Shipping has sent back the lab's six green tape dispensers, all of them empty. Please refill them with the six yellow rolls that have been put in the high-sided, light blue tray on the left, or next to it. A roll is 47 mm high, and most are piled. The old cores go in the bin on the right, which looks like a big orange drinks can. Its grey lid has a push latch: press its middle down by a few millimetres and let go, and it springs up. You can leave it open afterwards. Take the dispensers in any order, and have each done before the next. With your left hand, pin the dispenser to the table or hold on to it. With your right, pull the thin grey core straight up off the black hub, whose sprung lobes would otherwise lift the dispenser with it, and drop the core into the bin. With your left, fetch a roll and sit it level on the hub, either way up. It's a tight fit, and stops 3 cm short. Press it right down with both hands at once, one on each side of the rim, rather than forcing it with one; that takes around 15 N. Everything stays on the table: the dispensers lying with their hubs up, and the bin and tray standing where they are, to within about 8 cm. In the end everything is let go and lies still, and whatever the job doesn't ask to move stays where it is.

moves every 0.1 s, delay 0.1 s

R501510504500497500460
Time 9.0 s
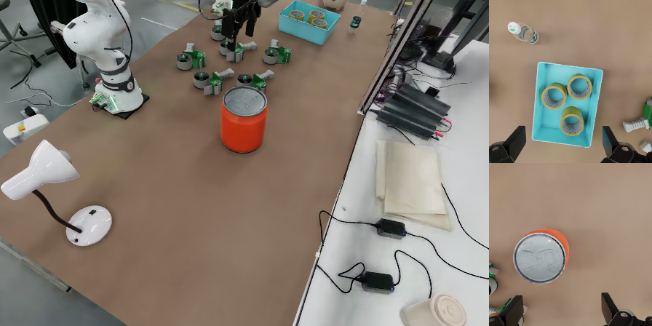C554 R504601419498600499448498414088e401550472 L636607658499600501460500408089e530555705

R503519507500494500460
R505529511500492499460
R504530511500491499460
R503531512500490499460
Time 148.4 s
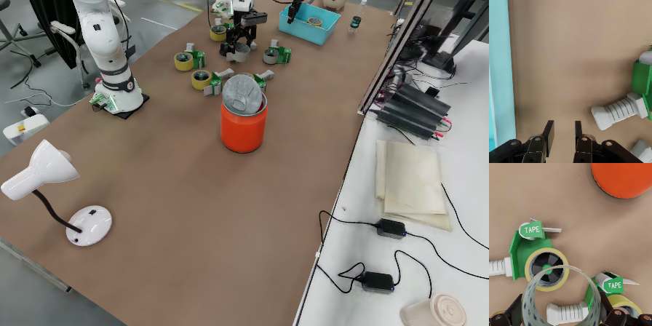C554 R507669519500598480419489443081e406552493 L580686635489599497452492413029e516551702

R509491468496514499490 L530498514500508498500
R509491468496514499490 L531497514500507498500
R509491468496514499490 L531498514500507499500
R509490468495514499490 L531499515500508499500
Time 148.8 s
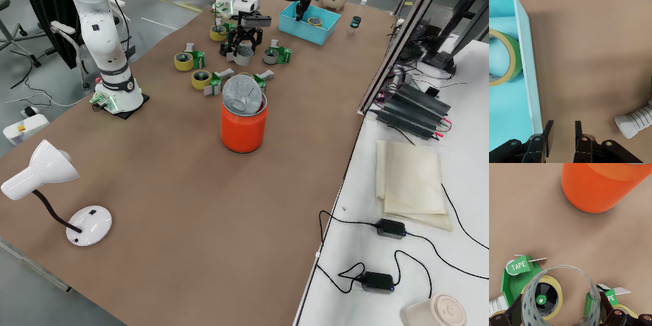C554 R510665506496597476408487462081e407552491 L593685641492600498442493418029e520552702

R510490468495514499490 L531500514500508499500
R510491468495514499490 L530502514500507499500
R510491467495514499490 L531503514500507499500
R509491467494514498490 L532505514500508498500
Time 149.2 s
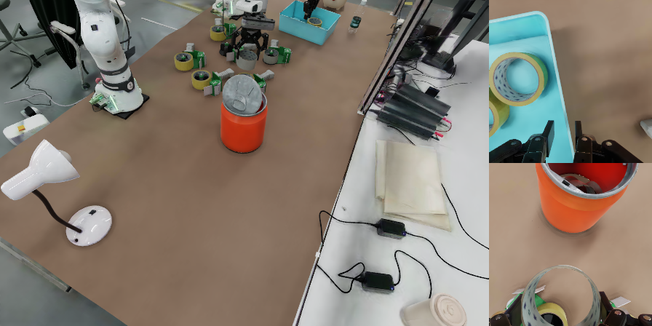C554 R513661492492595471402486484081e409553490 L606685647494600498434495425029e525553701

R509491468494514498490 L531505514500508498500
R509491468494514498490 L530508514500507499500
R510491467495514498490 L530509514500507499500
R510492467494513498490 L529509512501507499500
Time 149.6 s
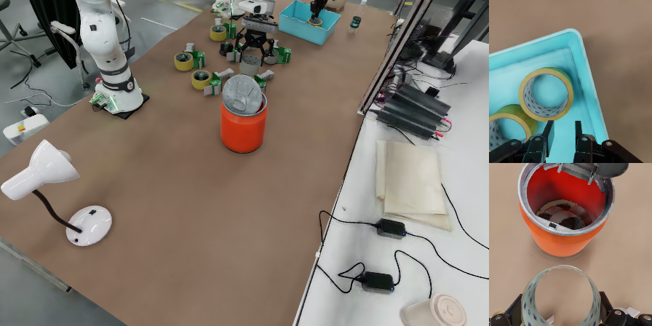C554 R516657478487593466401489506081e412554488 L618687653496600499426497433029e532556700

R510493467494513498490 L526508511501507498500
R510494469494513498490 L523507510500506499500
R509495473495511498490 L520507510500504499500
R506496483496506498490 L512504505
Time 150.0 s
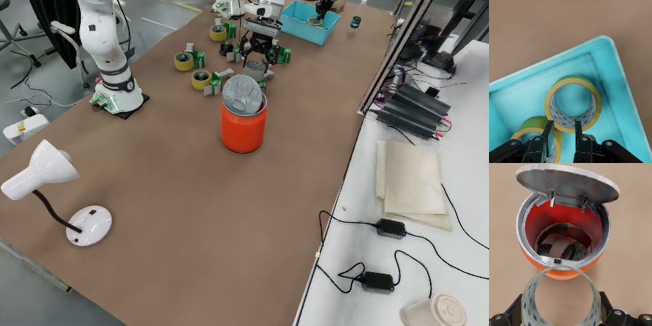C554 R520654465483591462404493526081e416555488 L628690658499600500420499440029e538559700

R505498487497505498490 L509503502500503500500
R504498486496506498490 L509503504500503500500
R505498484497506499490 L511504506
R505498488497505499490 L508503504500502500500
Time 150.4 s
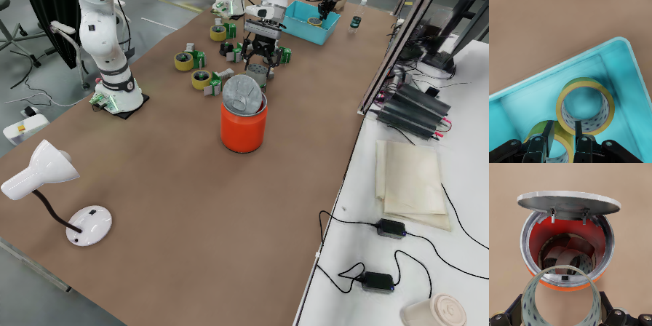C554 R521653458482590460406496534081e418556487 L633691659499600500418499442029e540561699

R504498491498504499490 L505502502e502502495
R503499491498503499490 L505502502e501502495
R503499491498503499490 L505503501500501500500
R504499492497503499490 L503502500
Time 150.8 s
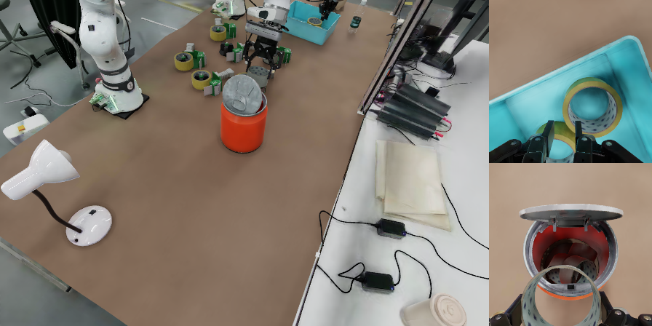C554 R522653455481589459408498539081e419557487 L635692660500600500417500444029e541562698

R504499492497503499490 L502501502
R503499492498503500490
R502499495
R502499498
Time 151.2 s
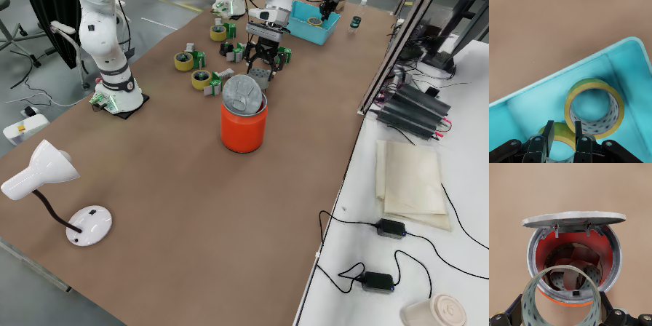C554 R523652452479588458410499543081e421558487 L635692661500600500417500444029e542562698

hold
hold
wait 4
R496502492 L499509499
R493504484 L499518499
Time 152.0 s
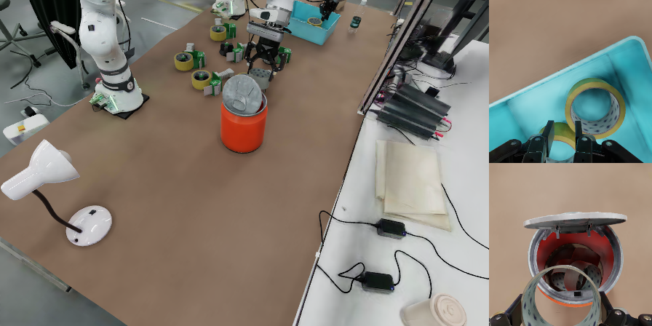C554 R523652451479588458410500543081e421558487 L635693661500600500417500444029e542563698

R489507476 L500528498
R488508475 L500530498
R489511479 L500526499
R492514484 L500522499
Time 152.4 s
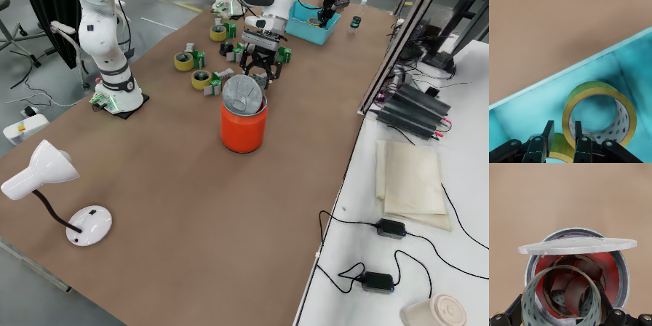C554 R518655442479588458410499544081e419557484 L635704661499600501417500444029e547567696

R495513490 L500516499
R497510493 L500512499
R499504497 L500505499
R500502499
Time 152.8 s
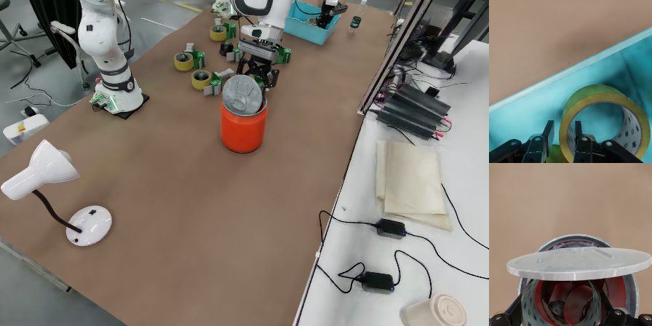C554 R516659438479588458410499543081e419557483 L635710661500600501417500444029e550569694

R500501500500499499514 L500499499499500500472
R500501500500499499507 L499500499499500500472
R499501500500500500507 L500500500500500500475
L499500500500500500485
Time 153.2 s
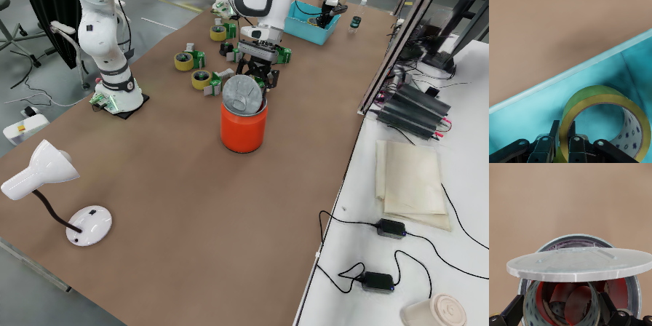C554 R516660438480588457410500543087e419557483 L635710661500600500417500444012e550569694

R503494507 L500488500500500500491
R507490514 L500476500500500500493
R507487518 L499465500500500500493
R507488516 L498465501501500500493
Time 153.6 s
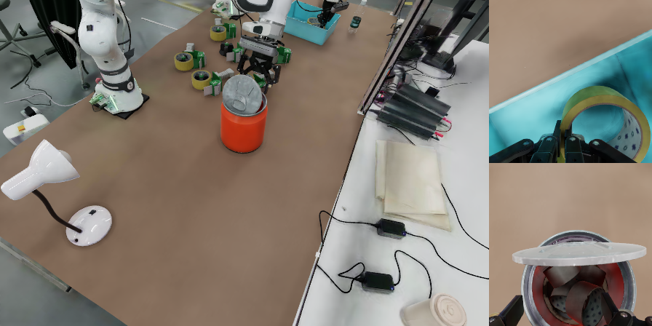C554 R518657441480588457410500543088e419557484 L635704660500600499417500445008e547567696

R507490513 L499469501
R505492510 L500472501
R503495507 L500475501
R502498504 L500480502
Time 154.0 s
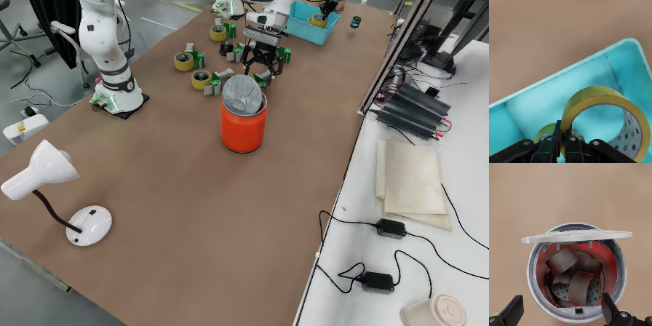C554 R521653447480588457410500543088e419557485 L635691660500600500417500445008e541562698

R502498504 L500484501
R501498504 L501488501
R501499503 L501492500
L500494500
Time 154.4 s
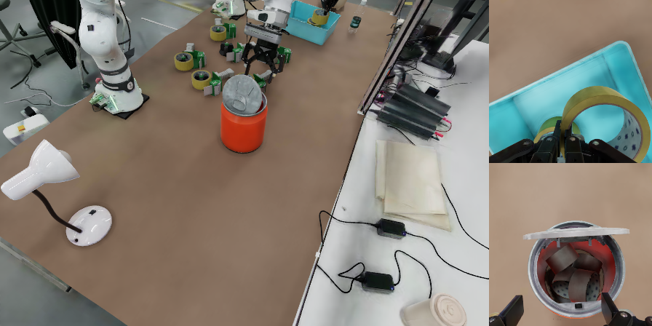C554 R521652448480588457410500543088e420557486 L635684660500600500417500445008e538560700

L500493500
L500492501
L501491501
L501493501
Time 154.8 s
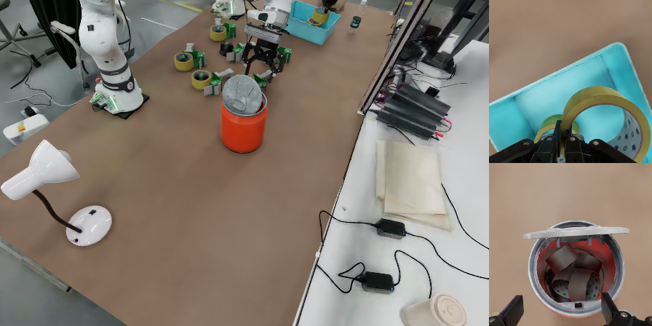C554 R521652448479588457410500543088e420557486 L635682660500600500417500445008e537559700

L500493501
L500496501
hold
hold
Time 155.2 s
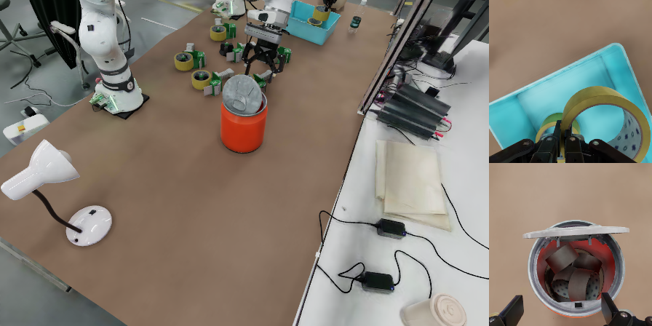C554 R521652448479588457410500543088e420557486 L635679660500600500417500445008e536558701

hold
R497502509503495501500 L491500496
R493505517505489503500 L481500492500498500493
R490507525507486504493 L471499489500497500493
R488508527508484504493 L469498489500497499493
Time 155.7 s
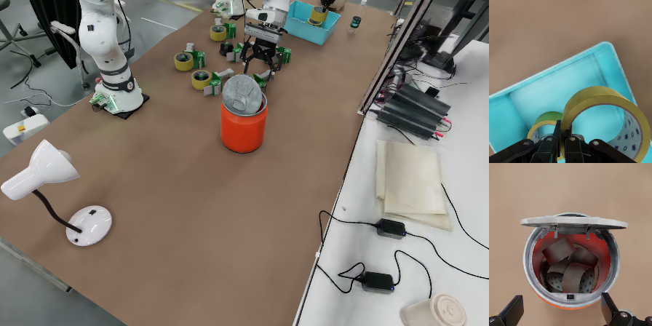C554 R520653453481589460406495533087e418556486 L630680658499600500418500443008e534557701

R489508528508484504460 L468498489500496500493
R488508527508484504460 L468499488500496500493
R489508528508483503460 L469499488500497500493
R490508528508483503460 L469499488500497499493
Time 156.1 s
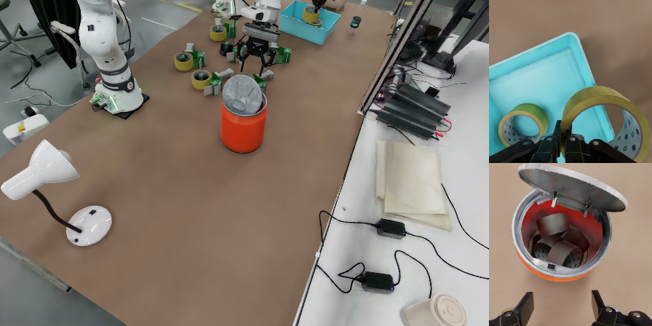C554 R515656465484593466401485508065e413554486 L616679653499600500421499439008e526553703

R488508528507483503460 L468499488500497499493
R489508527507484503460 L468499489500497499493
R489508528508483502460 L469500489500496499493
R488508528508483502468 L469501488500496500493
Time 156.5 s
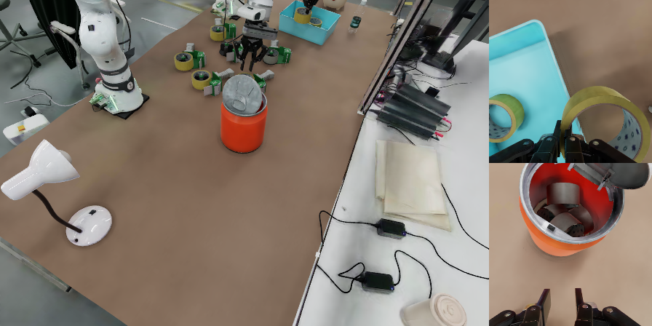C554 R511660477487595473404481481028e408552486 L603679648500600500424500435008e519551705

R488508527507483501477 L469501488499497500493
R489508527507483501486 L469501488499497500493
R489508528507483500495 L468502488499496499493
R489508527508483500500 L468503487500496499493
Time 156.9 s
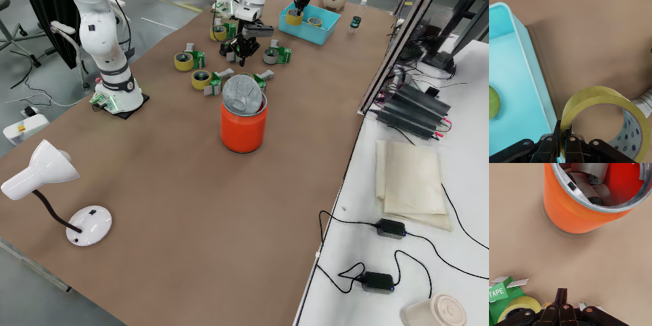C554 R507663489490598480413482455000e404551486 L590680643499600500427500431008e513549707

R489508528508483500500 L469503487500497500493
R489508526508483500500 L469503488500497500493
R490508527508483499500 L469502488499496500493
R489508527508484498500 L468503488499496500493
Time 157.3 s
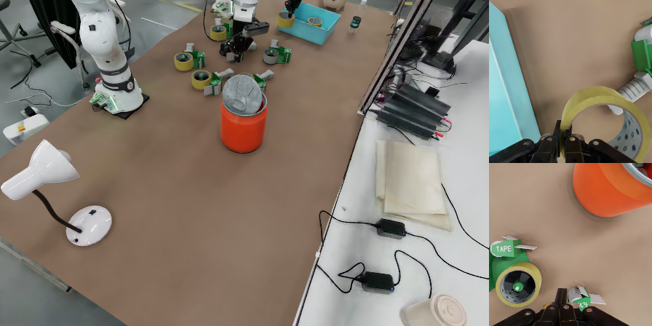C554 R503666501494599489427488432000e400550487 L576681638500600500431500428008e508548708

R489508526508484497500 L469503488500497500493
R489508526508483497500 L469503487500497500493
R489508526508483497500 L468503486500496500493
R489508526508484497500 L469503488499496500493
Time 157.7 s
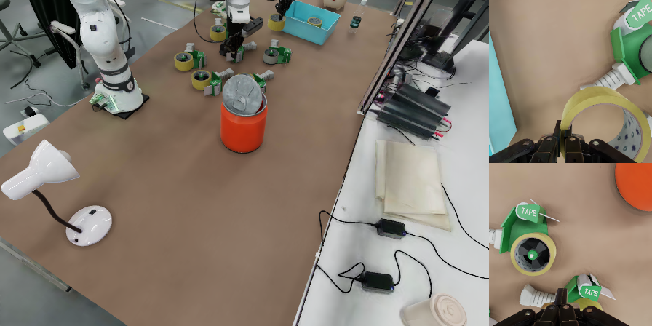C554 R499669513499600500447499415000e397549487 L563683632499600501434500424008e504548709

R489508527508483496500 L469503488499497499493
R489508527507483496500 L469503488499497499493
R489508527506483495500 L468502488500496500493
R489508528506483495500 L469502487500496500493
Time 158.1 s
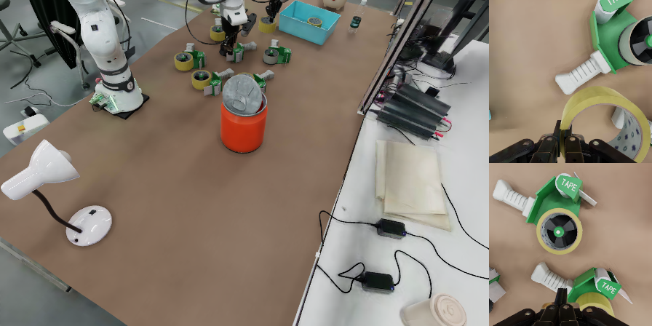C554 R495673525502599510470511405000e395548487 L549684627500600500438500421008e501548709

R489509528506483495500 L469503487500497500493
R489509527505483495500 L468503488500497500493
R490509527504483495500 L469504488499496500493
R489509528504483495500 L469503487499496500493
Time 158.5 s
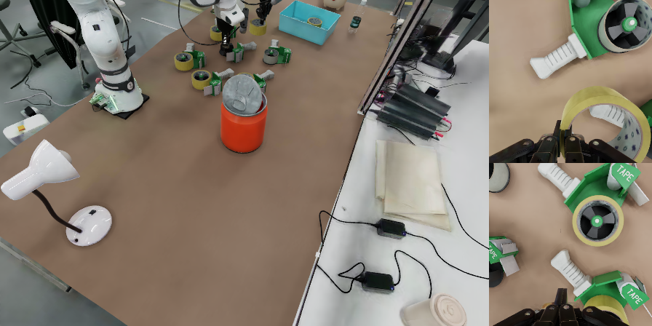C554 R491676537505598519497519402000e394548489 L536685622500600501442501418008e498548708

R490509529503483495500 L468504487500497500493
R490509528503483494500 L469504487500497500493
R490510528503483494500 L470504486500496500493
R490510527504483494500 L469504486499496500493
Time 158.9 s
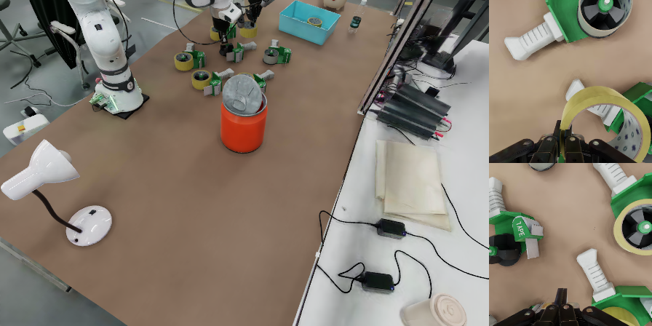C554 R486680549507597525524522406000e395549491 L523687617500600500446501416008e497548707

R490510527503483493500 L469503486500497500493
R490509528503483493500 L469503487500497500493
R490509526503484493500 L472503487500497500493
R492507523503486494500 L475503489500497500493
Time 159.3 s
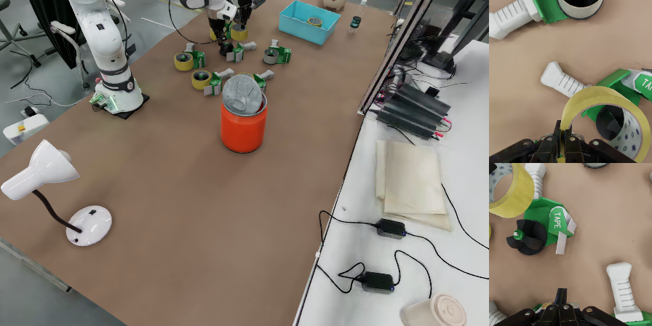C554 R482683561509595531550523416000e397550495 L509688612500600500451500413008e497548704

R496505512501492496500 L486502493
R496504511501494497500 L489502494
R497503511501493496500 L488502494500498500493
R496504512501493497500 L485502493
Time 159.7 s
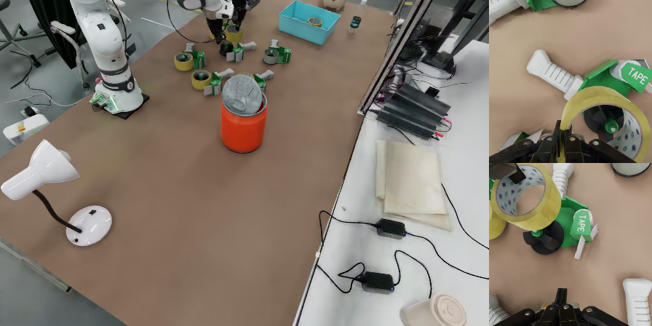C554 R479685568510593534562521425000e398550497 L503689610500600500453500412008e497549702

R497504509501494497500 L489501494
R499502506501496498500 L493500495499499500493
R499502506501497498500 L493501496
R498502506500496498500 L493501497
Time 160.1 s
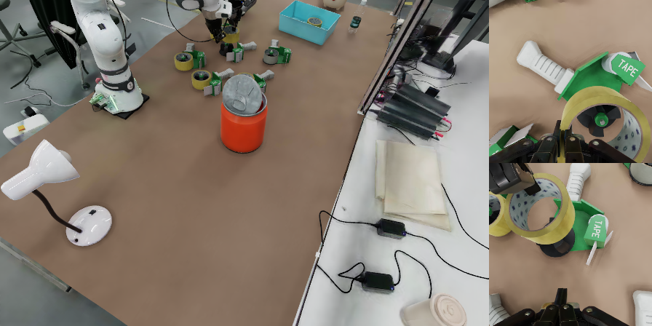C554 R478687572510593536569520430000e399551499 L498689608500600500454500411008e498549700

R498502506500496497500 L494501497500499500493
R498502505500497497500 L493501495
R498502504501497498500 L493501496
R499502501 L496501498
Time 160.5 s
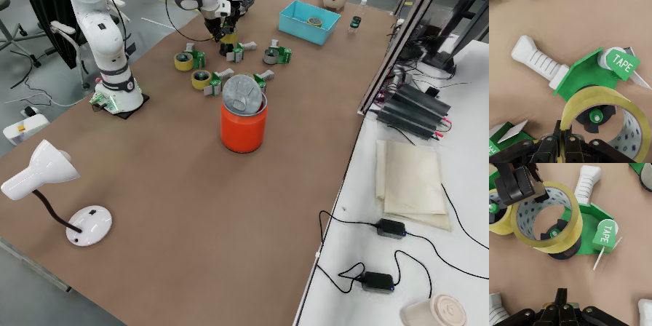C554 R477687574511592537573518434000e400551500 L495690607500600500455500411008e498549699

hold
hold
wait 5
L497509500
L495518501
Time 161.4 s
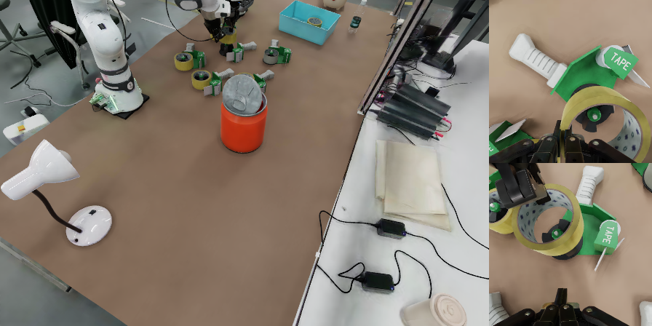C554 R477688574511592538574518435000e400552501 L495690607500600500455500411008e499550698

L495523502
L499520501
L501515500
L501513500
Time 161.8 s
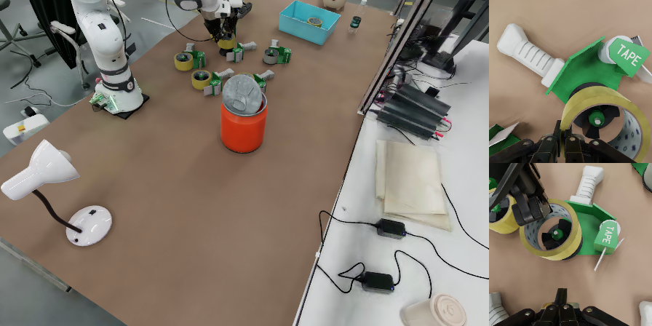C554 R477688574511592538574518435000e400552501 L493698607500600500455500411008e502551692

L500507500
hold
L499499500500499500517
L499500501500499500517
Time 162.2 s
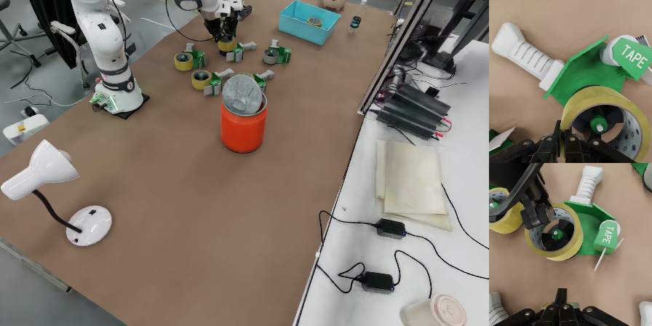C554 R477688574511592538574518435000e400552501 L493701607500600500455500411008e504552690

R504502508 L500489501500500500516
R508505516 L501479501500500500506
R512508525 L500477500494500503500
R513509527 L498484500487500507500
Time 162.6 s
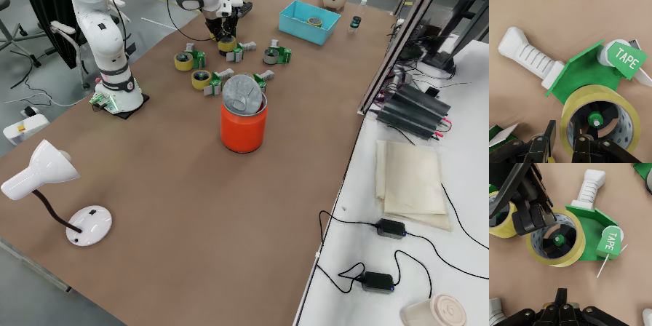C554 R479689578511592538574518435000e403553503 L493695606500600498456498410025e501551694

R512506525 L500496502486500508476
R511505522 L500499502490500506476
R508504515 L497500498495500503480
R506504511 L500500499498500501490
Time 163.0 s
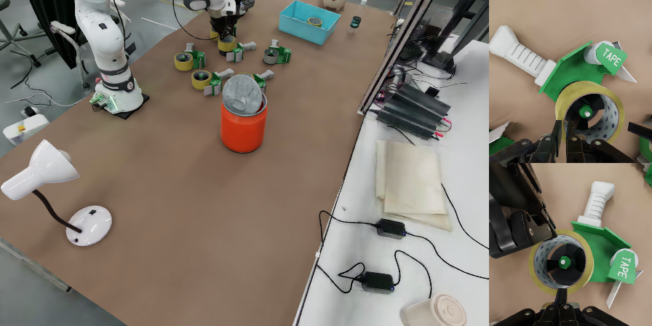C554 R483691588511592538574518435000e409557508 L493692606491598482457480412006e496549701

R503505505 L502505501
R502507502 L501507501
R501510500 L501511500
R501511501 L501512500
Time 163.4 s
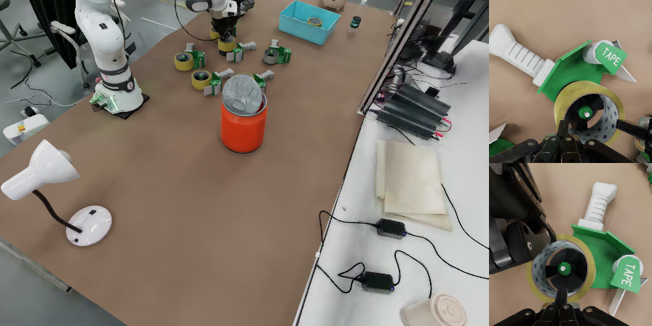C554 R484694590511592537574518435000e412559510 L493694606490598481456479413000e497549700

R501512502 L501513500
R501513502 L501514500
R500511501 L500511500
R501507501 L501509500
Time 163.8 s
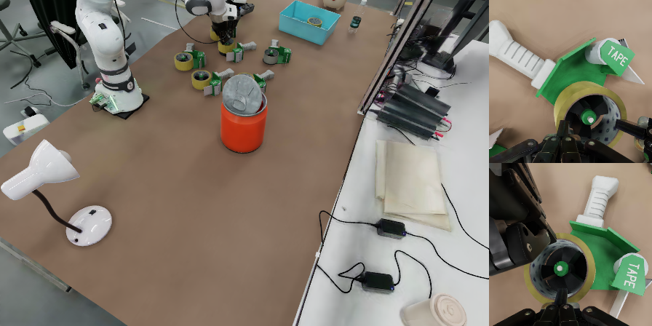C554 R485699590511592538574518435000e414561512 L493699606490598481456479413000e500550695

R500505501 L501507500
R500508501 L501510500
R500508501 L501509501
R500506501 L500507501
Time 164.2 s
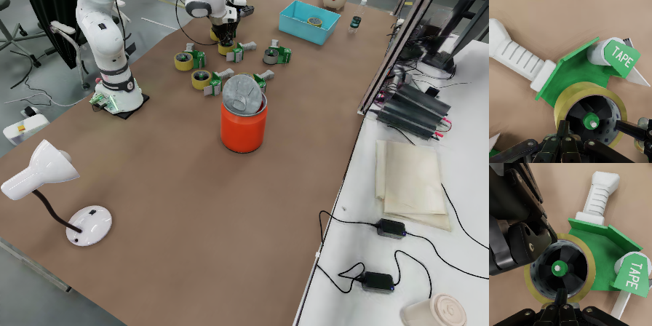C554 R485701590511592538574518435000e416562513 L493701606490598481456479413000e501551693

R500504500 L500505502
R500504500 L499506503
R499504500 L499506504
R499503500 L500505504
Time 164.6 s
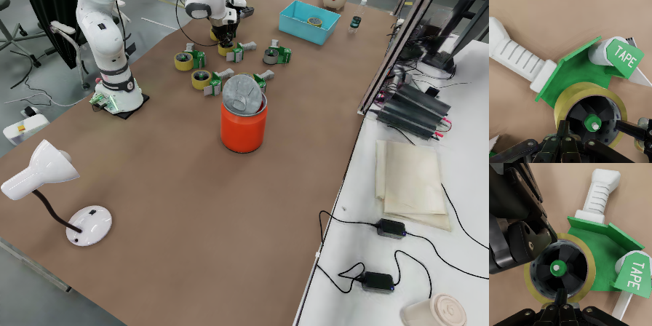C554 R484702590511592538574518435000e417563513 L493702606491598481456478413000e502552691

R499503500 L500504504
R499502500 L500504504
R499502500 L500504504
R499502500 L500504504
R499502500 L500504504
R499502500 L500504504
R499502500 L500504504
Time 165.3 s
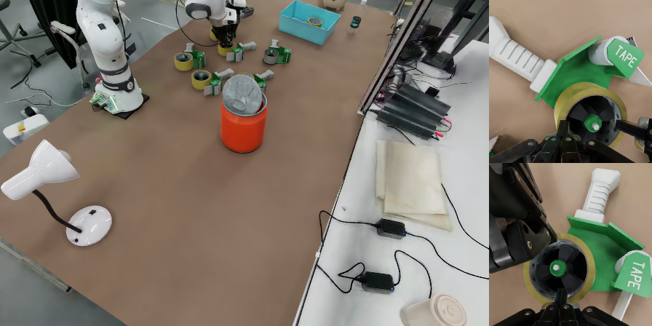C554 R484703590511592538574518435000e417563513 L493703606491598480457478413000e502552691

R499502500 L500504504
R499502500 L500504504
R499502500 L500504504
R499502500 L500504504
R499502500 L500504504
R499502500 L500504504
R500491500 L500494504
R501480499 L501484504
R514477498499499499514 L512480502501496501500
R526482497498498498509 L523482498501492502500
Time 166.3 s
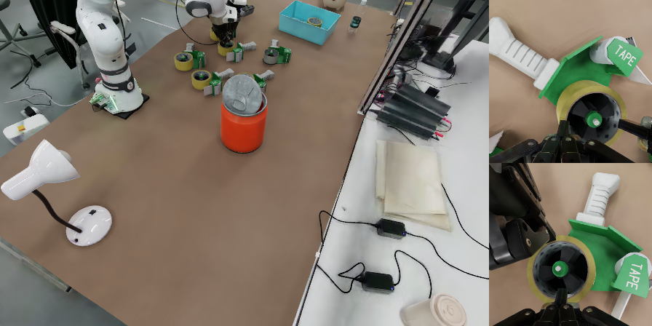C554 R485699590511592538574518435001e416562512 L494699607490598481458479412000e501551694

R535495497497497498540 L531494498501490503500
R536499499498497498540 L533498496501489503500
R535498499498497498540 L531500497500489503500
R535498497498497498540 L531500496500489503500
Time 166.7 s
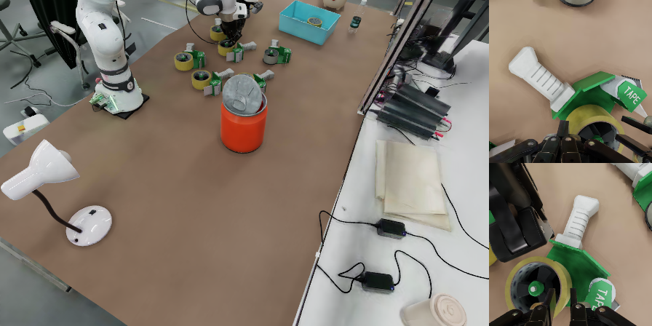C554 R498697588512593536577514438025e419564512 L506696606490598481473479406000e501550698

R537497498498497498540 L531500496500490503500
R537498498498497498540 L532500495501490503500
R536497498498497498540 L532499495501489504500
R536497498498497498533 L532500495501489504500
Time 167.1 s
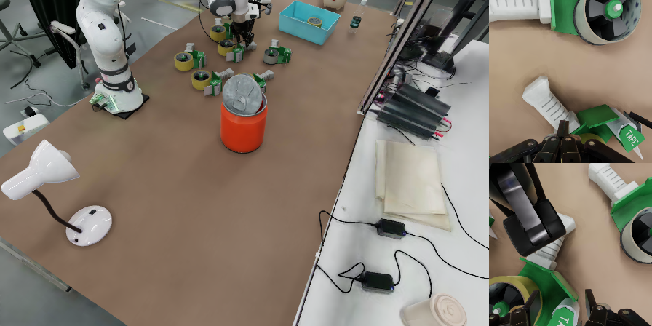C554 R513697587513593533580510441060e425568514 L520696605489597480490479403000e505550696

R536497498498497498524 L532500496501489503500
R536498498498497499516 L531500496501489503500
R536497498498497498507 L531499496501490503500
R536496498498497498500 L532499496501490503500
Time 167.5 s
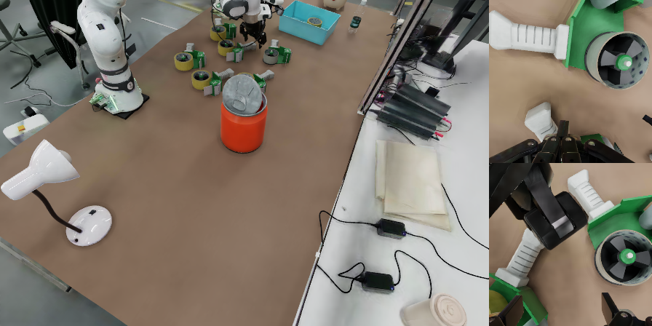C554 R527697586514594532583506445088e432575515 L533697604488597479507480402000e510552694

R534497498498497498500 L530500496501490503500
R530497498498497499500 L525500496501491502500
R519496499 L514499497500495501500
R515496500499499499500 L512499498500496501500
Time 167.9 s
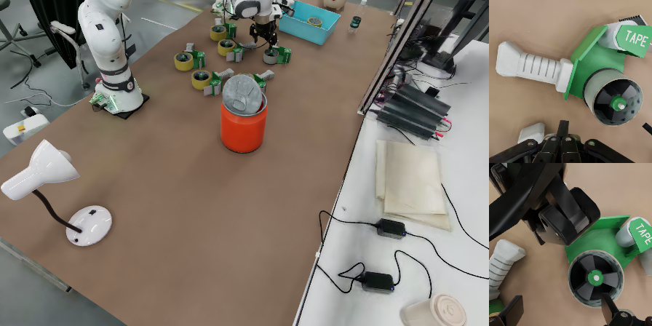C554 R540697585514594530585503448088e438582516 L544697603487597479521482404000e515553692

R516496500 L514500498500495502500
R517497498499499499500 L515500497500496502500
R514497498 L511499497500497501500
R511495499499499499500 L508499498500497501500
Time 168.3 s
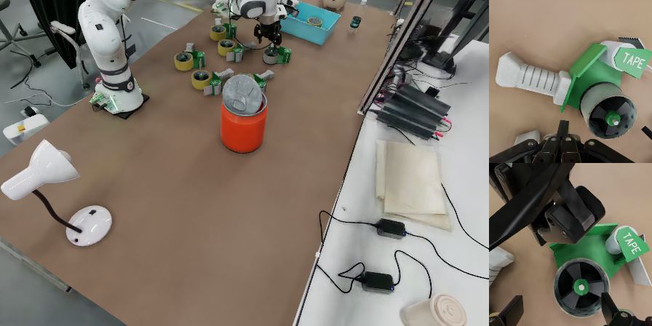C554 R545698584515594530586502449088e440585516 L549697602486597478527483405000e518554691

R510496500 L508499499
R509497499 L508500498501498501500
R509496499499499499500 L507499498500498501500
R509495499 L508499498500498500500
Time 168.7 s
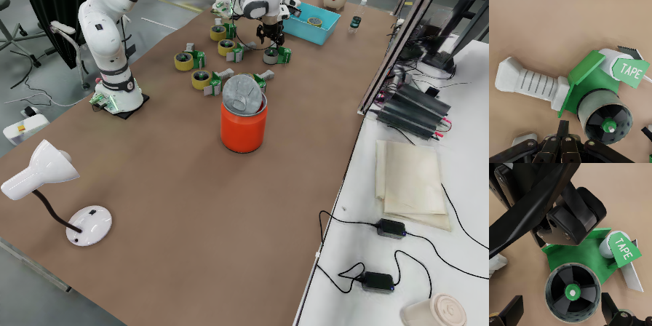C554 R548698584515594529587502450088e442588516 L552697602486597479531484406000e519554691

R508496499 L507499499500498500500
R506497499 L504499498
R503496499 L502500499
R502495500
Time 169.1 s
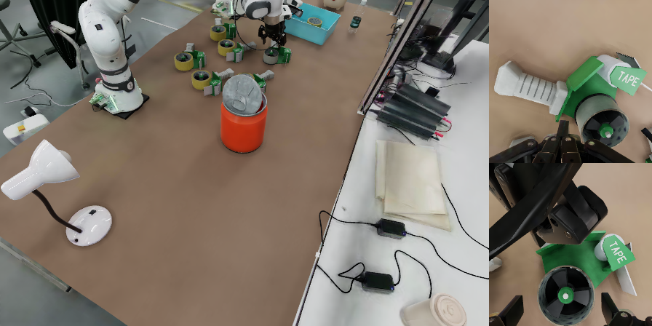C554 R550698584515595529587501451088e443589516 L554697602486597478533484407000e519555691

R501495500
R501495500
R501496499
R501497499
hold
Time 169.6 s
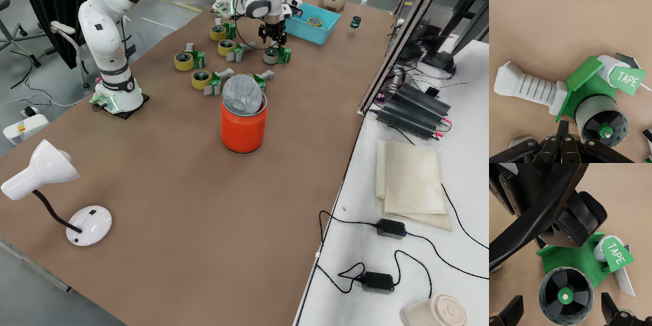C554 R551697584515595529587501451088e443589516 L554697602486597478533484407000e520555690

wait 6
R500505500 L502508498
R500511501 L504517495
R501520501 L504520496
R503524502 L503515499
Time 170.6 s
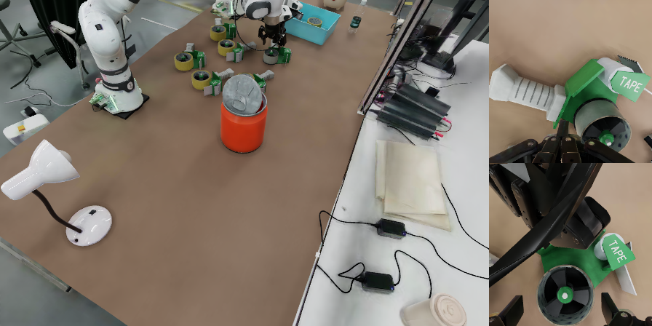C554 R551700584515595528587501451088e443590517 L555701601486597479533484407000e522556688

R503523502 L501506501
R502520502 L500504500
R501515501 L499504501
R501512501 L499504501
